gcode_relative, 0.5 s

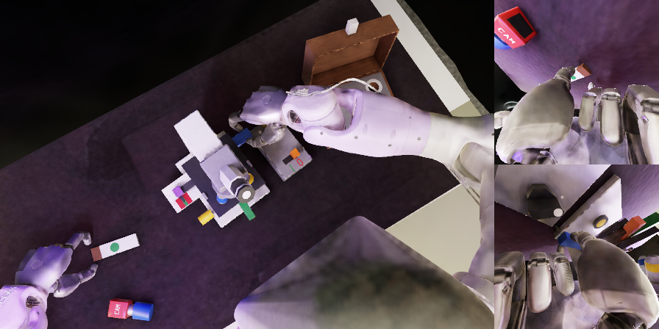R 461 -94 75, -2 33 -94, -100 -9 -1, 22, tips -54 -80 195, -49 -107 195, -28 -76 100, -9 -79 93, 10 -87 83. L 424 359 33, -6 -25 -97, 97 -24 0, 47, tips -55 68 199, -52 124 199, -23 75 103, -3 77 97, 16 85 87. Camera 247 38 952, 17 -11 -98, -54 -84 0

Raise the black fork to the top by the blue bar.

T1 G91 G1 X-0.1 Y0.5 Z0.0 A-0.1 B0.1 C-0.4 S37.8
T1 M100 (thumb) -3.0 6.8 2.6
T1 M100 (index) -2.5 -5.6 2.1
T2 G91 G1 X0.0 Y0.0 Z0.0 A0.0 B0.0 C0.0 S49.5
